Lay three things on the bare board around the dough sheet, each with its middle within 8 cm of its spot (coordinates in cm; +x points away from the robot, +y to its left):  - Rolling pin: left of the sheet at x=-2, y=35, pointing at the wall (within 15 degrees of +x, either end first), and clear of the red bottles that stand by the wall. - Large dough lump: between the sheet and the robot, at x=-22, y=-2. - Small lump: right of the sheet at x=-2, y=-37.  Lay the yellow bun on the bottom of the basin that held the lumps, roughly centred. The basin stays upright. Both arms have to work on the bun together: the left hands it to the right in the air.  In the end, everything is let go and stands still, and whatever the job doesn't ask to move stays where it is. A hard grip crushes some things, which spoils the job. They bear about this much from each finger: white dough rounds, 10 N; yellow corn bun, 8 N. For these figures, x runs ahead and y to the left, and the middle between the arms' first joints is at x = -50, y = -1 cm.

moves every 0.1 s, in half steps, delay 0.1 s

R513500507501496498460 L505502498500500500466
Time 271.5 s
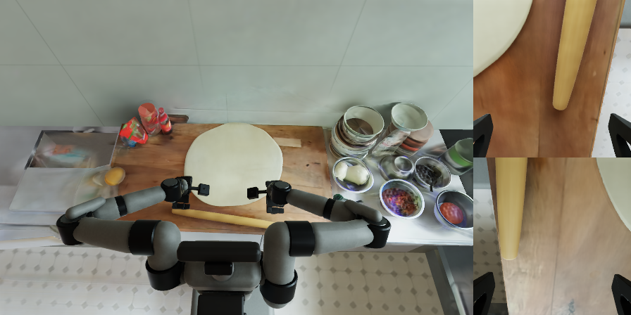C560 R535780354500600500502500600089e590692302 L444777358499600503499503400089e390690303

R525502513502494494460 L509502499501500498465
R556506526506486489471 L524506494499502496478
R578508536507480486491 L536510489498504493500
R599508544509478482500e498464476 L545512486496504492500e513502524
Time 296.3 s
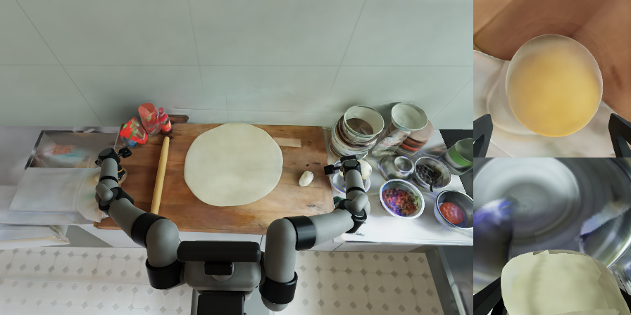C560 R631798401535591522493479598063e583710317 L351797398483598504573515433089e404710327

L506532500
L505528498
L503522497
L503520497
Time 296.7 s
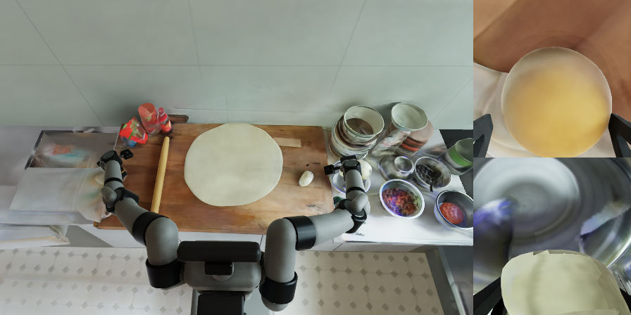C560 R631798401535591522493479598063e583710317 L351802399483598504573516433089e406715329

L503518497
L504514499
L508512503
L508512503
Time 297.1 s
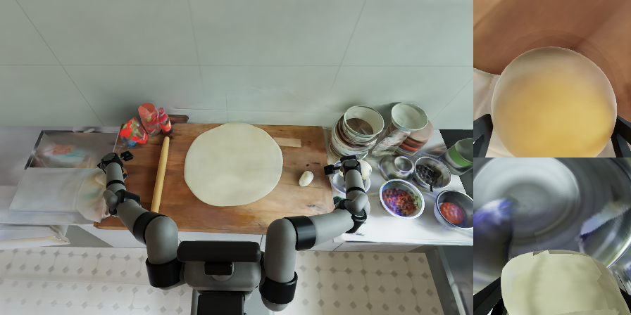C560 R631798401535591522493479598063e583710317 L350805398483598504573515434089e407718329

L506512502
L504508499498502499495
L506504502498502499495
L506500502498500499495
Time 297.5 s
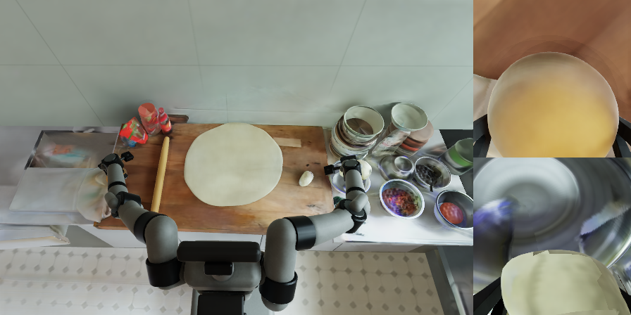C560 R631798401535591522493479598063e583710317 L350806398483598503573515433086e407721329

L506502502499500497495
L506502500499500497495
L506502500500502500495
L502500501500500500495
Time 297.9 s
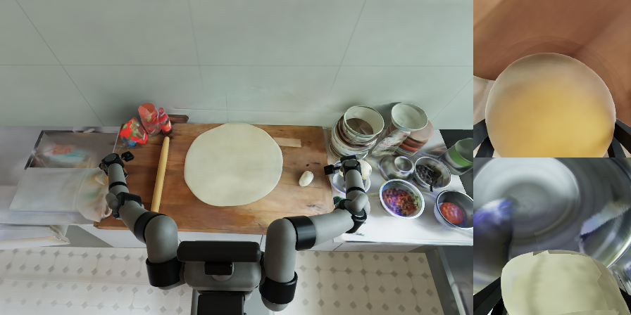C560 R631798401535591522493479598063e583710317 L351806399483599503573514433079e407722329

L498498499500498500495
L499502496498500499495
L500500500500500500495
L498500499500498500495
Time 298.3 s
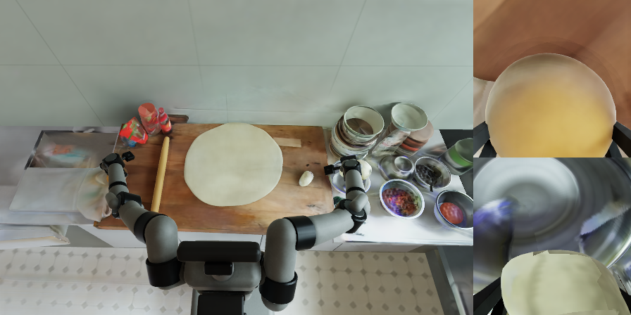C560 R631798401535591522493479598063e583710317 L351806399483599503572514433074e407721329

L499500497500500500495
L502500501500502500508
hold
hold
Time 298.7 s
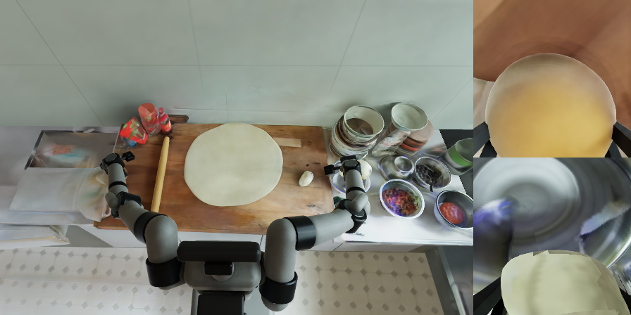C560 R631798401535591522493479598063e583710317 L351806399484599503572514432074e407721329

hold
hold
R500498500 L500496500
R501496498 L500488500
R503490499 L501474498
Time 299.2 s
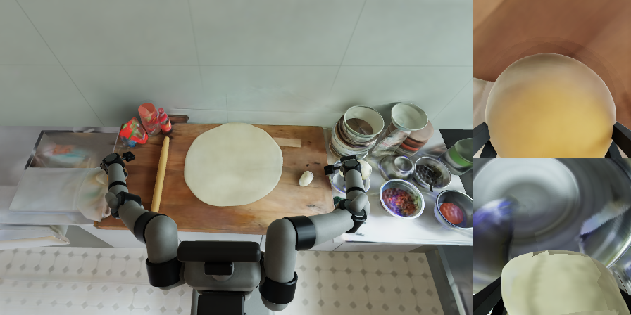C560 R631798401535591522493479598063e584709317 L352806399484599503572514432074e407720329

R501488498 L499458496
R497488501 L495440496
R497488501 L484426503503496503500
R501492498 L479434505505496504500
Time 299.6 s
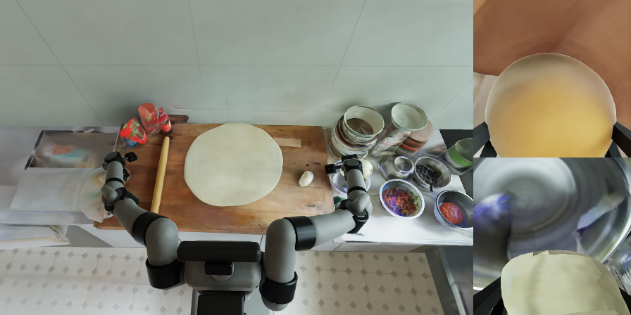C560 R631796401535591523493478597063e584708316 L355803396485599500572511431074e406713328

R501496496 L487448506
R501498496 L493460502
L494464500
L493464502
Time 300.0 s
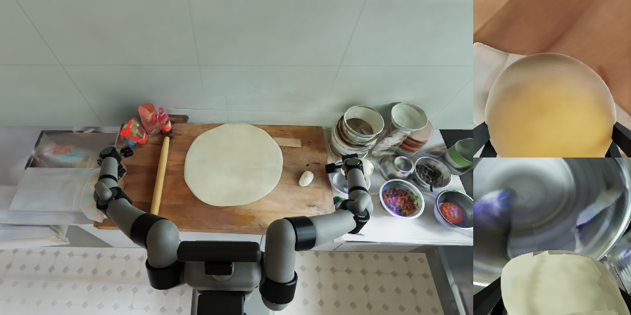C560 R631795401535591523493478597063e585707316 L354794397485599502572512432074e403707326

R499500497 L493468502
L494476500
L494480498
L496482499
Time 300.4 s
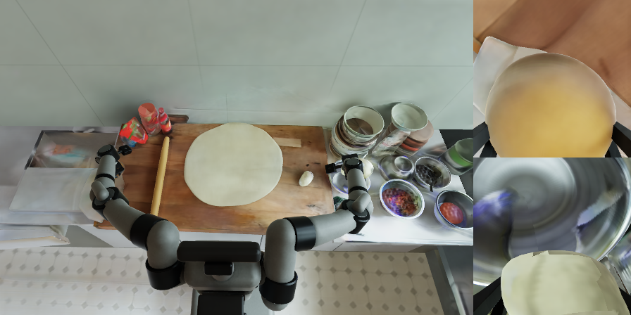C560 R631795401535591522493479597063e585707316 L353790397484599503572513432074e402704325

L498480499
L496480501
L496480501
L494486500
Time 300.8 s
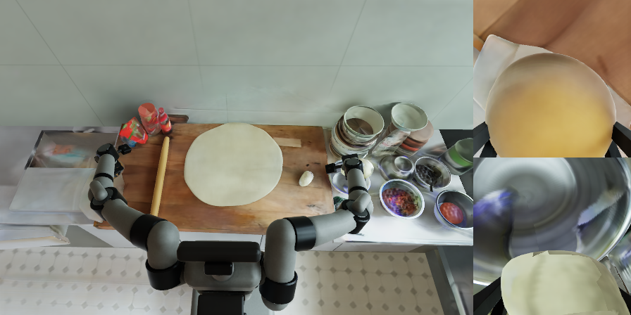C560 R631795401536591522493479598063e585707316 L353788397484599503572513432074e401703324

L496490499
L496492499
L496492499
L496492499
L496492499
L496494499
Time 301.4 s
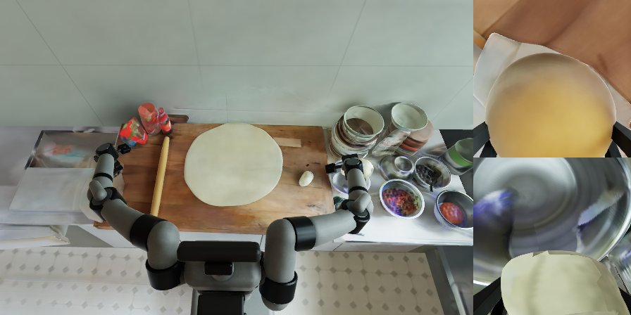C560 R631795401536591522493479598063e585707316 L353787397484599503572514432074e401703324

L500498500
hold
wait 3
R489498496 L509496499499502497500
R480498491 L518492498499504496500
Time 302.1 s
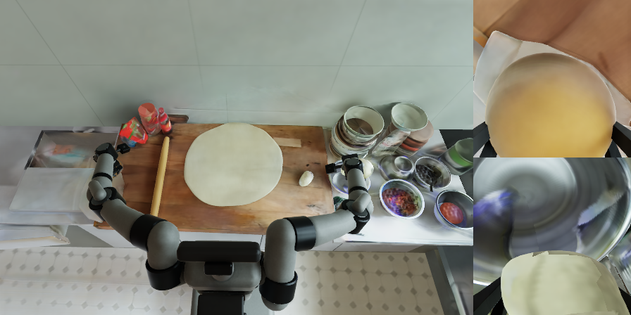C560 R631795401536591522493479598063e585707315 L353787397484599502572513432074e400702323

R457494483499498502500 L534482493501508492500
R444494474 L546474491502510488500
R422486464499498504500 L551466488503512486500
R409486457498496506500 L552464486503512486500
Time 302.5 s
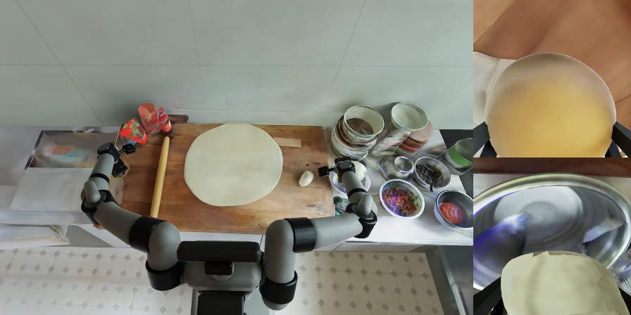C560 R620795396534592521493480598063e587702310 L363784396493600503569507427074e398697319

R405482456499496504500 L556464486501512485500
R405482456499496504500 L560466487501512485500
R402484454 L562466488501514485500
R401486456499496504500 L562466488503514486500
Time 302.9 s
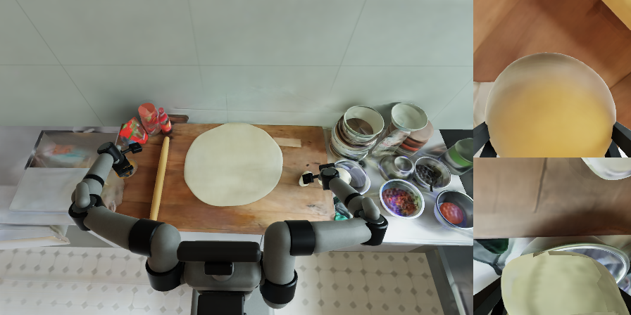C560 R600793386530593520491482598063e590694304 L375778393503600503562500422074e394691313

R398488457498496506500 L560468487502514484500
R398488457498496506500 L563468489502516484500
R396488457498496506500 L563468489502516484500
R395490456498496506500 L566468487503516484500
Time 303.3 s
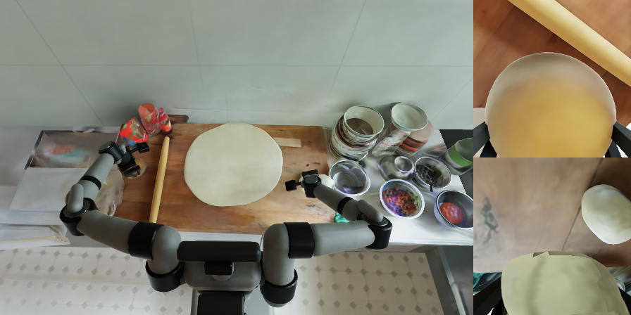C560 R580791376527594519489483598063e590690301 L388772390515599502554494416074e393686308

R394494458498496506500 L565468489503514484500
R390498463498494506500 L563468489502514484500
R380504466498492506500 L565468489502516484500
R376506467500492506500 L568468488502516484500
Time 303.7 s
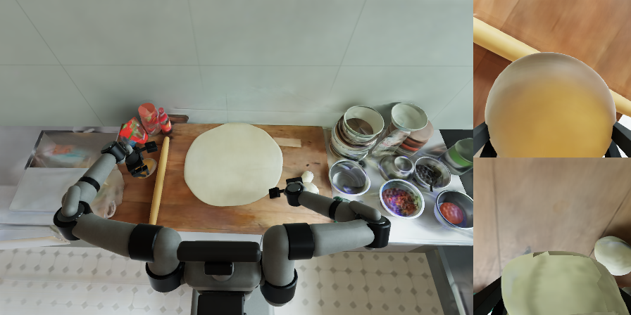C560 R561789367524596517489485598063e589691302 L402766387526597501545489412074e392682304

R377508469500492506500 L568474488502516484500
R377510469500492506500 L569476491502516484500
R374514466497492508500 L572484489502516484500
R371514463497490508500 L574486490502516482500e493506495
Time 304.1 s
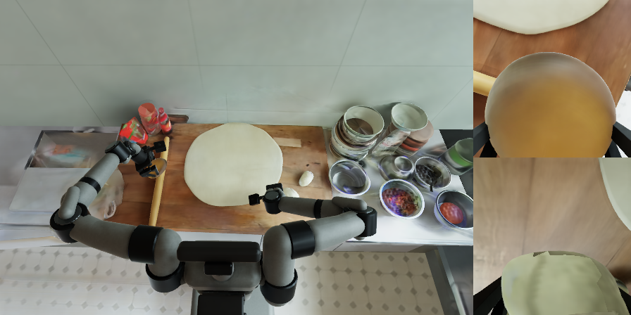C560 R539790360521596517488485598063e584697311 L415761385537593498535485407074e392680302

R372512465497490508500 L574488490502516482500e494510498
R369512464497490509500 L572490489502514484500
R373514463497492509500 L573496486500514483500
R379516463497492508500 L576492489502516482500
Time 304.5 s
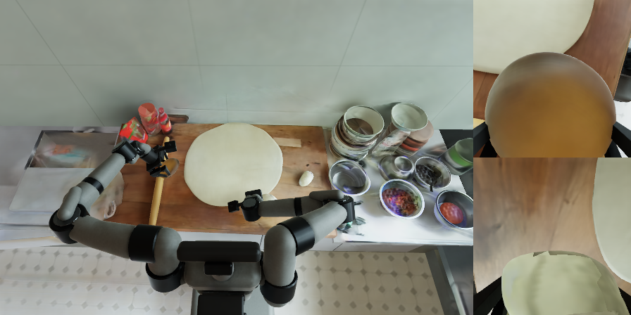C560 R517792354517597516485486598063e574707323 L430757382547588495524482404074e392681302

R396522469498494506500 L577492491502516482500
R408528473498494506500 L580492490502516482500
R431532480499496504500 L582494491502516482500
R446528491 L580492490502516482500
